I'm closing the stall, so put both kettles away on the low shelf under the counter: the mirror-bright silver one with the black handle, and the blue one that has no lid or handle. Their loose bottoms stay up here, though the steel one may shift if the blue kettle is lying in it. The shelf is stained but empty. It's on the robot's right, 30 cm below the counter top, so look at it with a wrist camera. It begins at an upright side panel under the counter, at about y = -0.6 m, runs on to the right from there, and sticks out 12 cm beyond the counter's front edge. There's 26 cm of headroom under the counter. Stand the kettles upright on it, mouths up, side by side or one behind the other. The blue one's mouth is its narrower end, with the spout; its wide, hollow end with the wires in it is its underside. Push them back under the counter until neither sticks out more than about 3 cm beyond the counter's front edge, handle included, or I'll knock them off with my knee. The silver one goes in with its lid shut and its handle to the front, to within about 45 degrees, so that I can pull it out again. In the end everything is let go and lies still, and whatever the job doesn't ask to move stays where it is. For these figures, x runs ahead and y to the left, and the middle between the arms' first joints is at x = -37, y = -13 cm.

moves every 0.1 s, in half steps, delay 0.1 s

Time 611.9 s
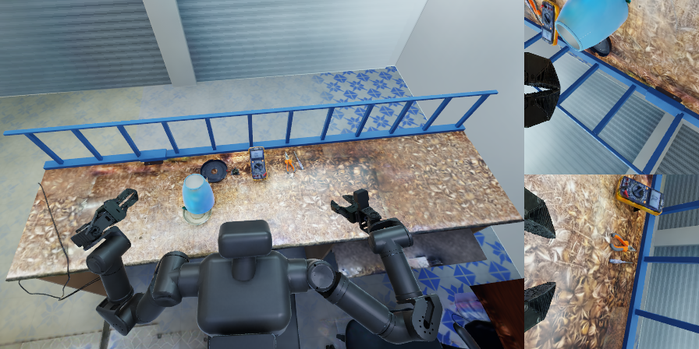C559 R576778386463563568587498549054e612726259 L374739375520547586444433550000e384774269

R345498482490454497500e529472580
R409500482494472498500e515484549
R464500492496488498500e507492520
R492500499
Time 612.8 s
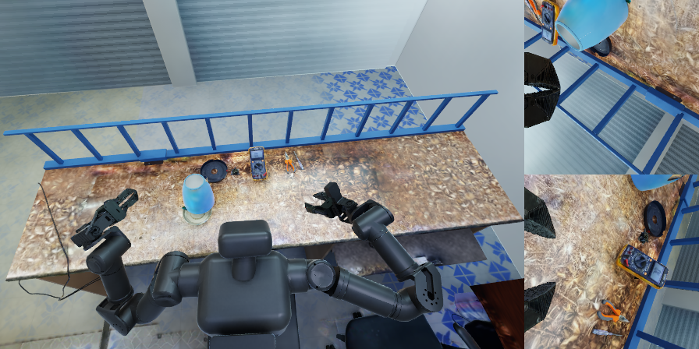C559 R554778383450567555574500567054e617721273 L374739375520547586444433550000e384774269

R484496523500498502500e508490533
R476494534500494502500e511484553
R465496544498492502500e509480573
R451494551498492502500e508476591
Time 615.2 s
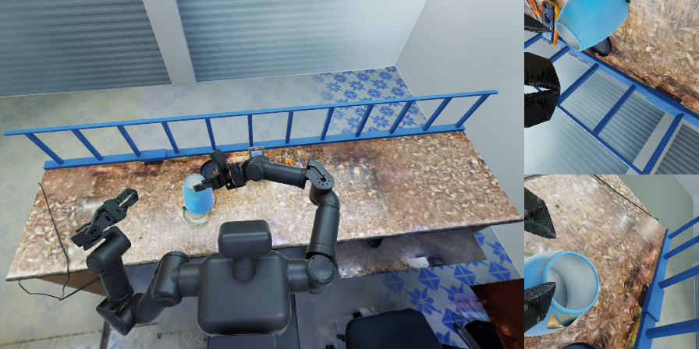C559 R424772397422561515549545575054e554719364 L374739375520547586444433550000e384774269

hold
hold
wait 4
R492508497500498498491
R482514497500496496491
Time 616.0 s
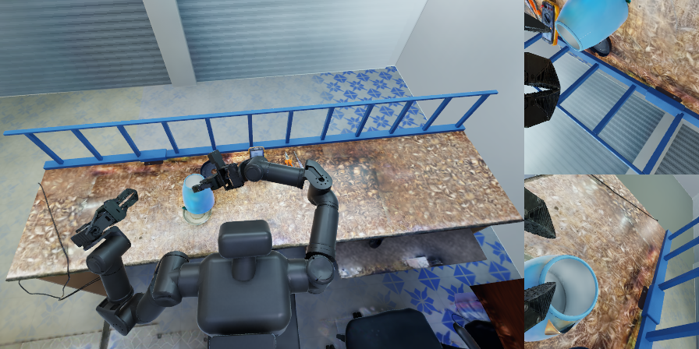C559 R423772397422561515549545575052e552719364 L374739375520547586444433550000e384774269

R476516494500496496493
R476514496500496496500
R480514497
R484510499500498496500
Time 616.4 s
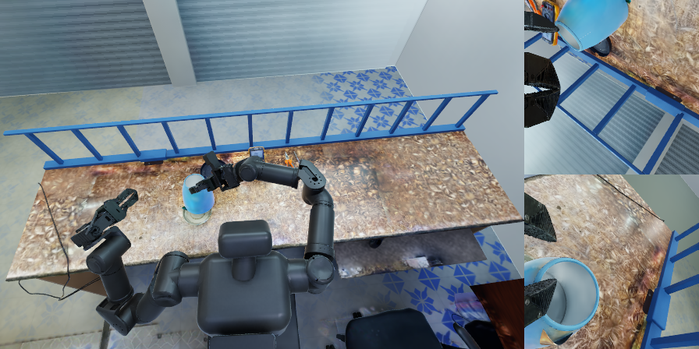C559 R418776396423563513549544576046e547720364 L374739375520547586444433550000e384774269

R486510499
R486510499
R488512499
R488512501
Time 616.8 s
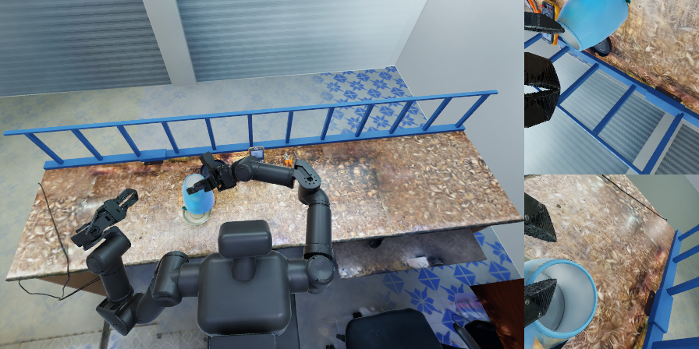C559 R415777397424564513549543576046e543720365 L374739375520547586444433550000e384774269

R490512499
R490512497500498498500
R492512497
R496510498
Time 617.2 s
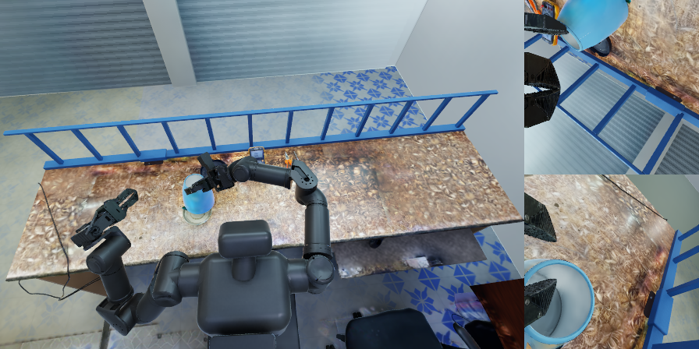C559 R413779397424564512549543576046e541720364 L374739375520547586444433550000e384774269

R498510498
R496510498
R496512498
R496512498
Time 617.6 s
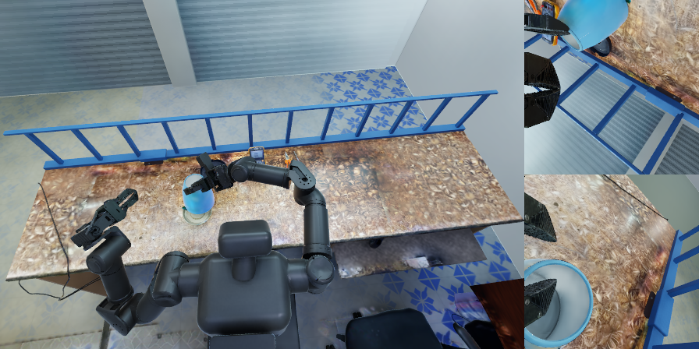C559 R412779397424564512549543576046e539720364 L374739375520547586444433550000e384774269

R496512498
R496512496
R498510496
R498510496
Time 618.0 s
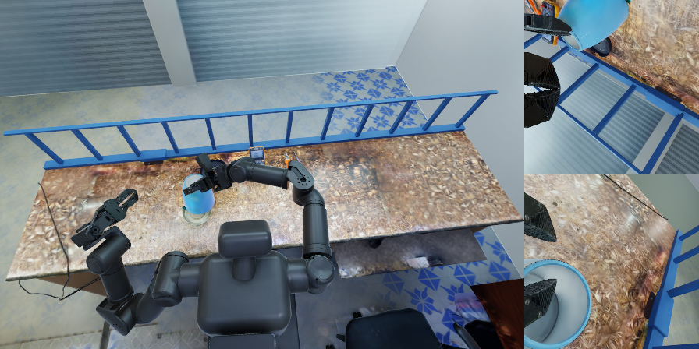C559 R411780398424564513549543576046e538721364 L374739375520547586444433550000e384774269

R498512496
R498512496
R498512496
R498512498
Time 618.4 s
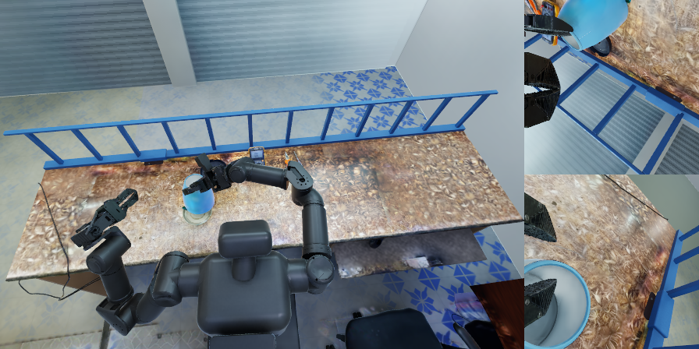C559 R410781398424564513549543576046e537721364 L374739375520547586444433550000e384774269

R498512496
R498510496
R498512496
R498512496
